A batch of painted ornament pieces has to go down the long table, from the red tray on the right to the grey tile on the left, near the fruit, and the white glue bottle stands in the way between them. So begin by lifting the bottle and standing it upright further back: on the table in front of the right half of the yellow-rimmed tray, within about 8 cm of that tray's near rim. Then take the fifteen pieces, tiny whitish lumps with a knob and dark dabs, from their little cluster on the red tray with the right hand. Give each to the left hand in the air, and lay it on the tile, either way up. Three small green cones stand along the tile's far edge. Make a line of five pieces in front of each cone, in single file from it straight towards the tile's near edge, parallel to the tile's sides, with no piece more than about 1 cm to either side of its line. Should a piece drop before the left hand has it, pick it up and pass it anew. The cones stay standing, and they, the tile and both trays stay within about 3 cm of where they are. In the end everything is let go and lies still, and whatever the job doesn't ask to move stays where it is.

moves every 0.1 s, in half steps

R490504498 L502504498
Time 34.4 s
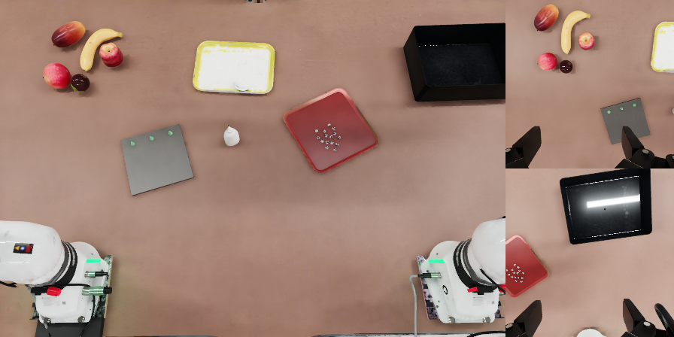C570 R649641404501599490600498492090e639592296 L383639408496600500600504501090e375591292

R482508496500502500500 L504508494498502500500
R446524488500506500500 L510526484496506502500
R412538481502510500500 L516540474494510502500
R368556471504514500500 L526558462492516502500
R338566457506518500500 L530570454492522504500
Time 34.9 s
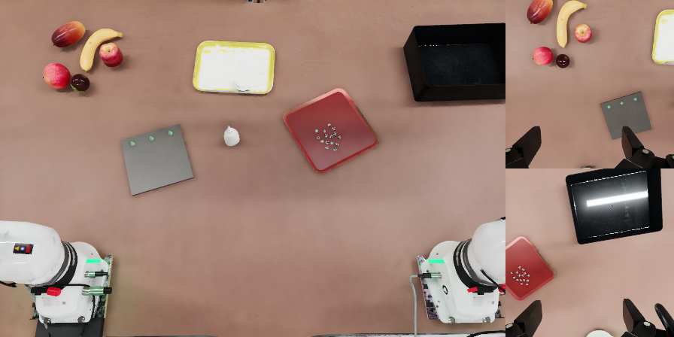C570 R637647404501599489599497488090e637592294 L386646405496600494600504497090e376591291

R322572445506520500500 L532576444494524504460
R318576439506522502500 L530578436494526504460
R320576437506522502500 L528576430494526506460
R324578439506524502500 L524574428494526506460
R326578443506524502500 L522574430494526506470
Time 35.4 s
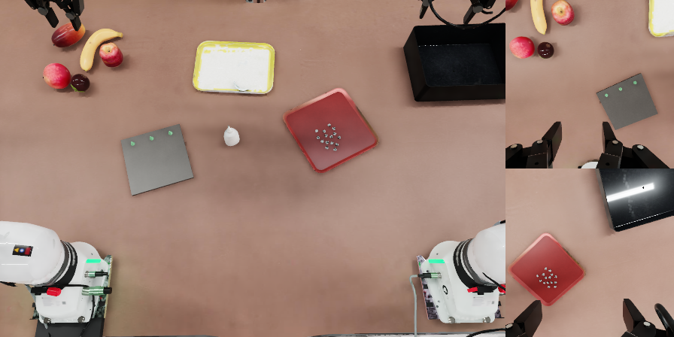C570 R602662397502600492597496476090e633591287 L393663396494599487598504483045e377590288

R326576445506524504500 L522576434494526506480
R326576447506524504500 L520576436494526506489
R328574449504524504500 L520576436494528508500
R326576453504524502500 L520576436496528508500
R322578459502524502500 L520576438496528506500
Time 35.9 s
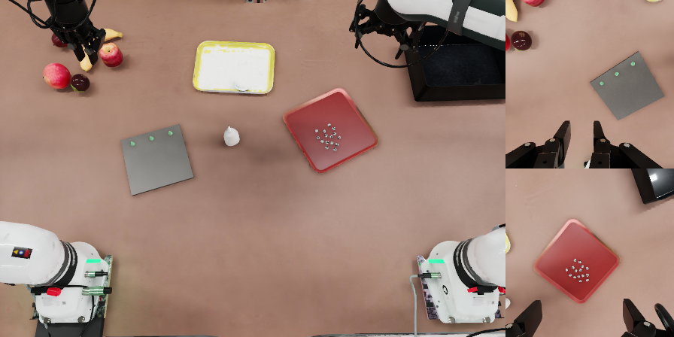C570 R569677387501600495593497463090e628591287 L400679385489597480595504469029e378590285

R320582463502524502500 L520574438496528506500
R322584467502522502500 L520574438494528506500
R324582473502522500500 L520572440494526506500
R324578479504522498500 L520574442494526506500
R320576483504522498482 L520574444494528506500
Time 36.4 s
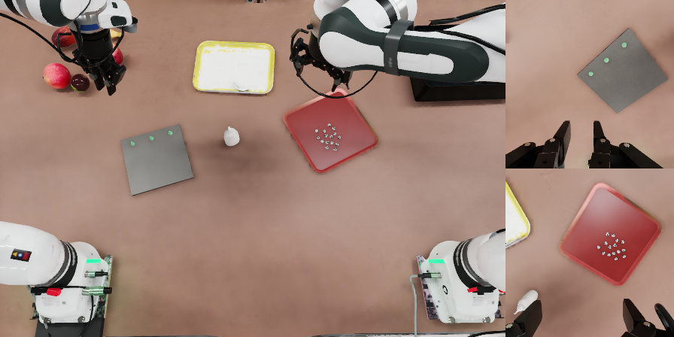C570 R536693378499600496587499451089e619595298 L406695374484595475590503456029e379590284

R316576485504522498482 L522578448494528506500
R314584485504520498483 L524580450494528506500
R312590485506520498500 L526582452492528506500
R316602487506520498500 L526586454492528504500
R320612489504522498500 L526588456490528504500
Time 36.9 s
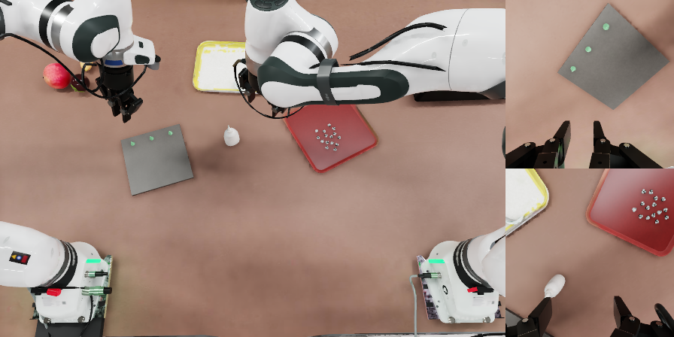C570 R506708371500600498581499441072e605606311 L411708364478593472583503444029e381590285

R346610495504518498500 L526586460490528504500
R370606505504516498500 L524582460492526504500
R412580515506512500500 L522570468494524504500
R444556520506508500500 L518558476494520504500
R470524522506506500500 L510536488496516502500
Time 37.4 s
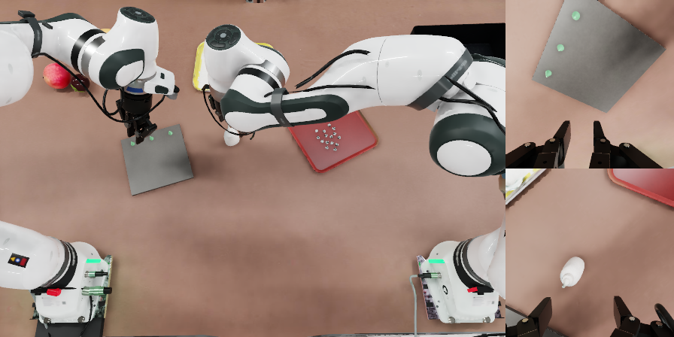C570 R484729367500600497576498435072e588624318 L417724355472591468575500434029e384592292

R486504522508504500500 L504520498500512502500
R492492518508504500500 L498510504502508500500
R492490514508502498500 L498502506502508500500
R494490512506502498500 L498502506502506500500
R494492510506502498500 L496502506502506500500
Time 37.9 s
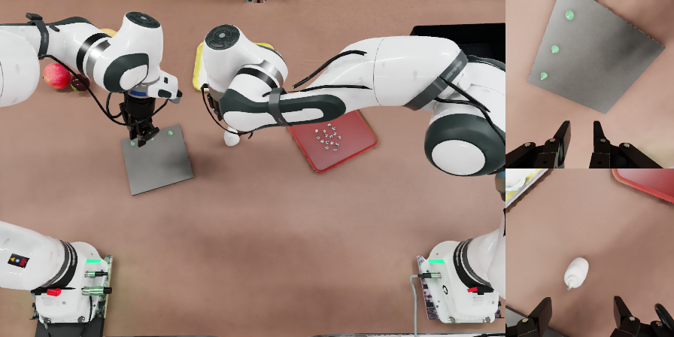C570 R483730368499600497575499434072e587625319 L418726354471590468574499433029e385592294

R496494510506502498500 L496502506502506500500
R496496508506502498500 L498500504502506500500
R498498504
hold
hold
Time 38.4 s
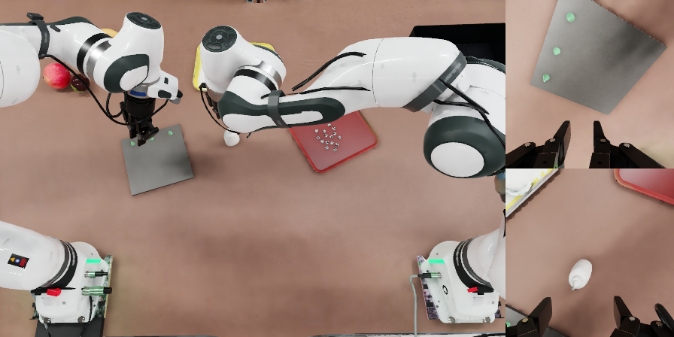C570 R482729369500600500575500434072e586625318 L417726355471591469572500431029e385592294

hold
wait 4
R500508502498504500500
R498514504498508500500
R498540508498522500500
R494564512500534500500
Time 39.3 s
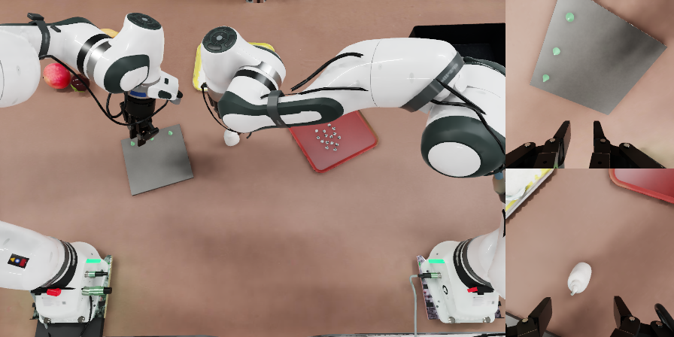C570 R483731370501600500572500430072e586626319 L417726355471591469572500430029e385592294

R492588512500548502500
R484602512500560502500
R484596510500562504500
R482582508500562504500
R482552504498552506500
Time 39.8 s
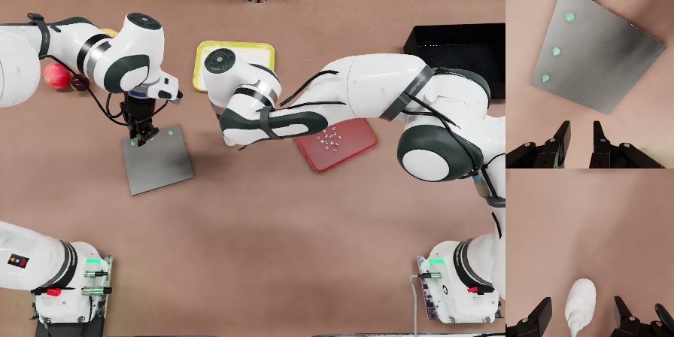C570 R484748372503600501543500410072e581635320 L417726355471591469572500430029e385592294

R484528502498542506500
R484508498496526508500
R486498496496516508500
R488496494494510508500
R490498494494506508500
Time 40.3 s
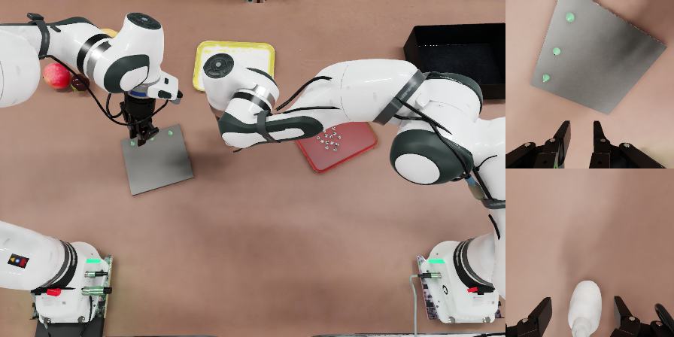C570 R483752373503600502528501404072e579637320 L417726355471591470572500430029e385592293

R490498494494504506460
R490498492494504506460
R492498494496502506460
R496498496498500504460
R500500496498498502464
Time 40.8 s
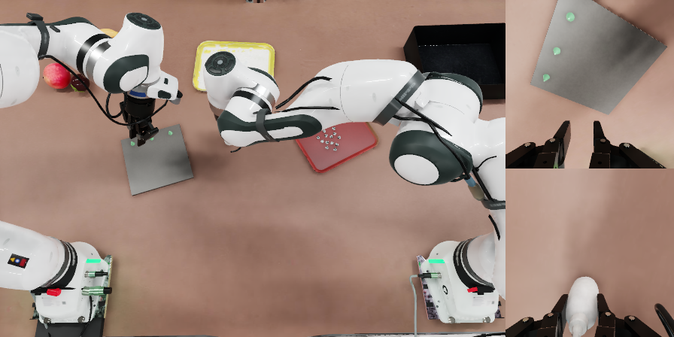C570 R481752373501600500525500403035e579637319 L417726355471591470572500430029e385592293

R504500496498498500465
R504500498500498500465
R504500498500498500465
R504500498
R504500498
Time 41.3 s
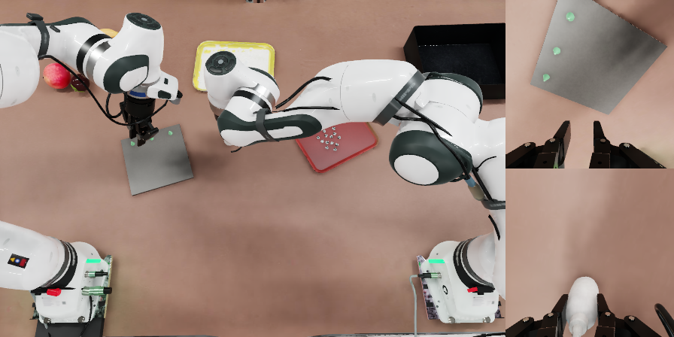C570 R481752373500600500526500403035e579637319 L417726355470591470572500430029e385592293

R504500498
R504500498
R504500498
R504500498
R504500498
R504500498
R504500498
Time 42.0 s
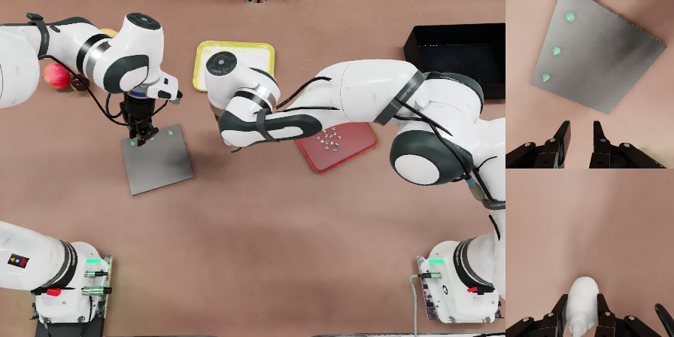C570 R481752373500600500526500403035e579637319 L417726355470591470572500430029e385592293

R504500498
R504492498
R502486498
R504464504
R504444508
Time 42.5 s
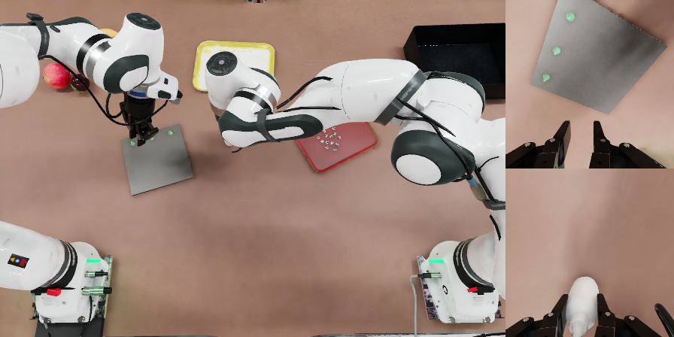C570 R482751372500600500526500403035e580636319 L417726355470591470572500430029e385592293

R516430532
R528428552
R543444586
R553464612
R553482626
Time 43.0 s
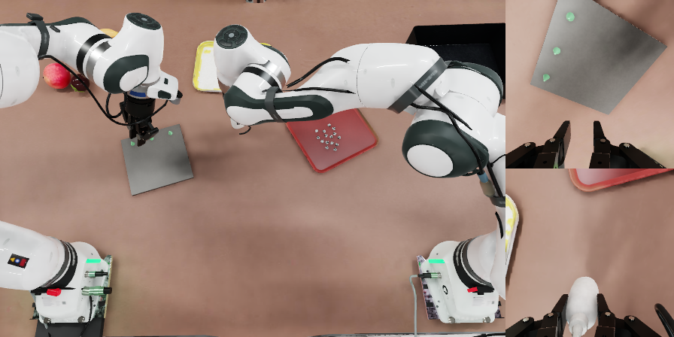C570 R489741385500600501526501403035e584632321 L417726355470591470572500430029e385592293

R549492630
R531500610
R515504590
R498516558
R488526534
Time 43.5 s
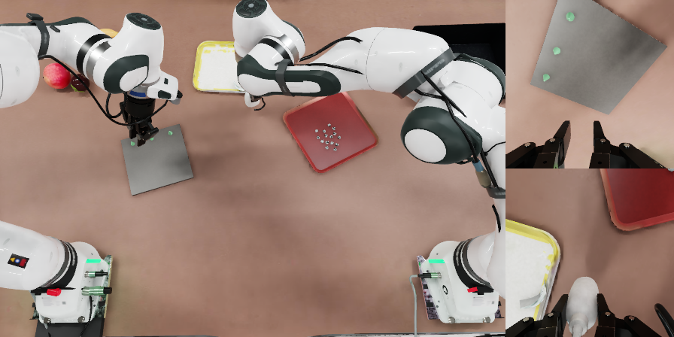C570 R498741401501600500526500403035e587636327 L417726355470591470572500430029e385592293

R482538520
R482546514
R482546516
R480544518
R478534518
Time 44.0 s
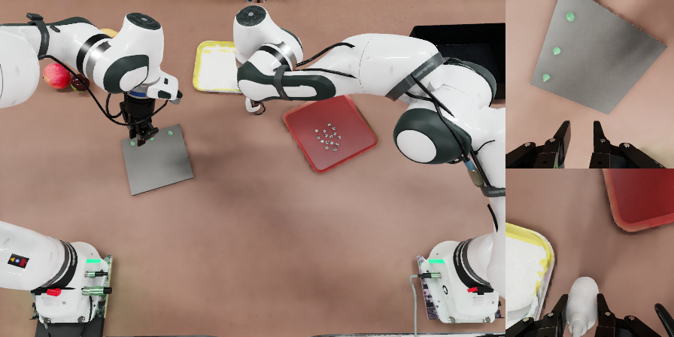C570 R499749401501600499526498403035e585640329 L417726355470591470572500430029e385592293

R480524520
R480514520
R480508520
R480504520
R480502520
R480502518
R482502518
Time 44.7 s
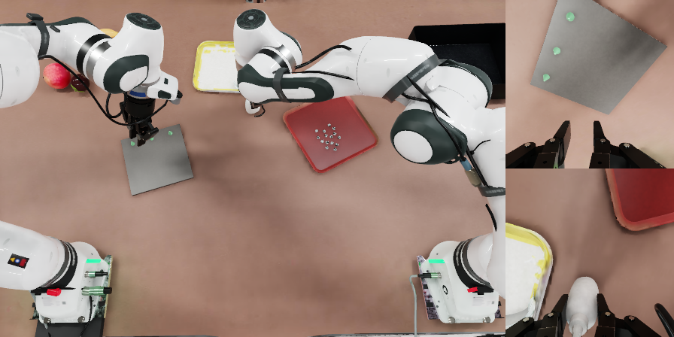C570 R499751401501600499526498403035e585642329 L417726355470591470572500430029e385592293

R482504518
R482502518
R484498516
R490498512
R496498508
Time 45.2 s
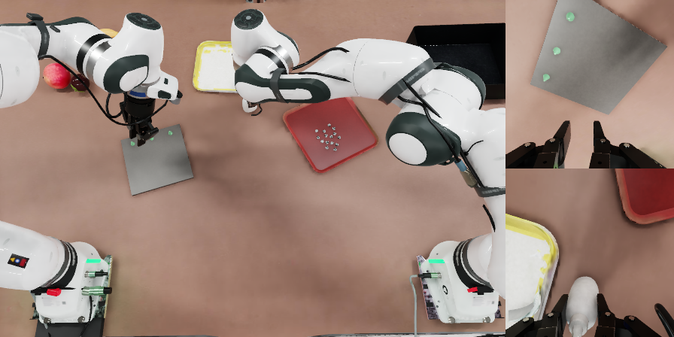C570 R496752403500600500526500403035e584645329 L417726355470591470572500430029e385592293

R500498506
R504498502
R504498500
R504498500
R504498500
R504498500
R504498500
R504498500
R504498500
R504498500
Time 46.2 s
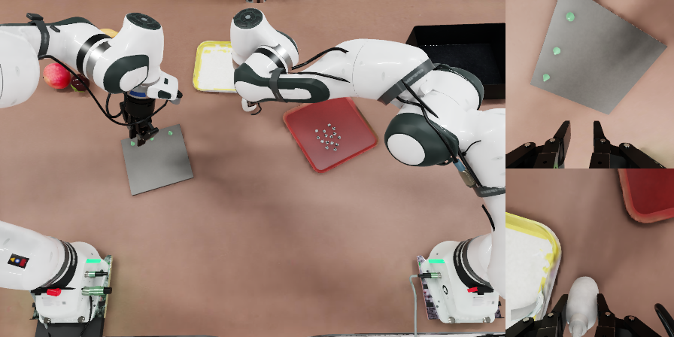C570 R496752404500600500526500403035e584646330 L417726355470591470572500430029e385592293

R504498500500500498533
R504498500500500498533
R504498498500500500533
R500498498500500500524
R496484496500500500510
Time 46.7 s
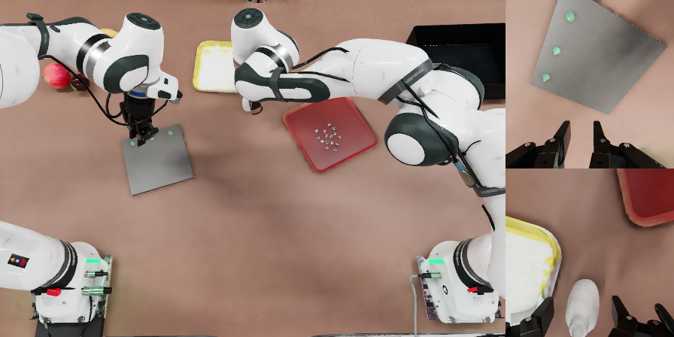C570 R497752404501600500526500403068e584646330 L417726355470591470572500430029e385592293

R496470496
R496436496
R498406496
R498382496500498502500
R498372492498496502500
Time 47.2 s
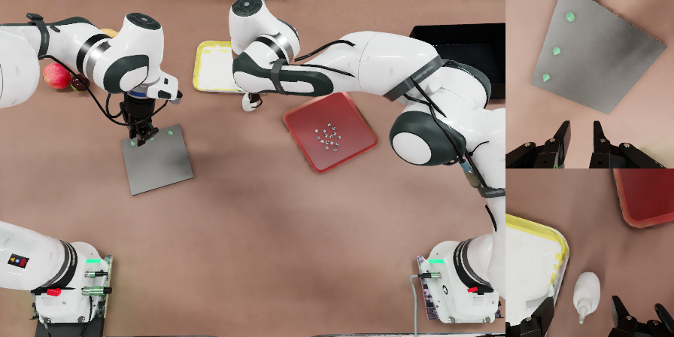C570 R496743405501600501526500403067e584642329 L417726355470591470572500430029e385592293

R506394486494482502500
R510420478492468502500
R522458468486450502500
R536484462482436502500
R554498454480424502500
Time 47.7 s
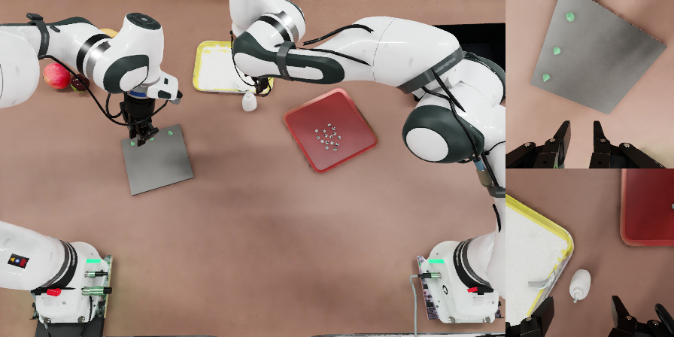C570 R500729403504600497553496415067e588635327 L417726355470591470572500430029e385592293

R568500448478418502500
R576496442478414502460
R582490438480412502460
R584488437480412500460
R586488437482410500473
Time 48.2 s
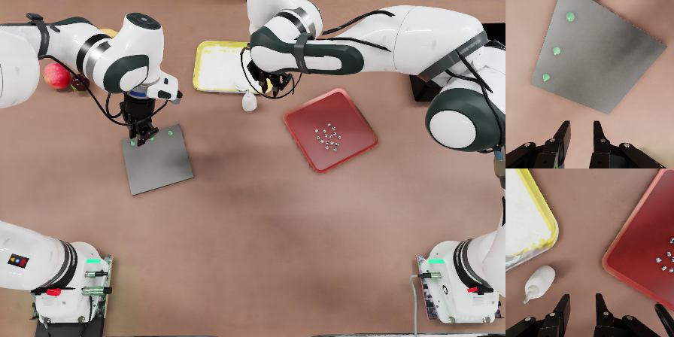C570 R513731396508599486590487458029e595628329 L417726355470591470572500430029e385592293

R586488441484410498490
R588490447486410498495
R588492449488408498500
R590492451488408498500
R590492453488408498500
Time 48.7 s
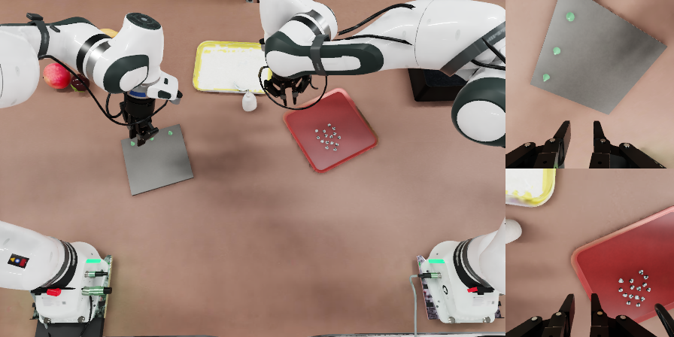C570 R528731388517597482598486517021e602621328 L417726355470591470572500430029e385592293

R590492455488408498500
R590492457488408498500
R590490457490408498500
R590490457490408498500
R588490459490408498500
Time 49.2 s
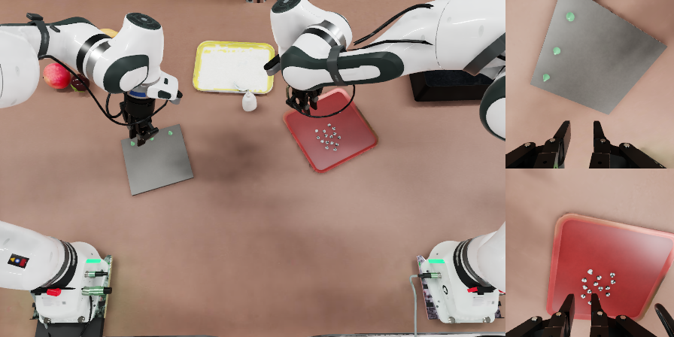C570 R543731381527595484571491570021e608614324 L417726355471591470572500430029e385592293

R586492461490408500500
R584494463492408502500
R578494466492414502500
R574494468494418502500
R558492474498436500500
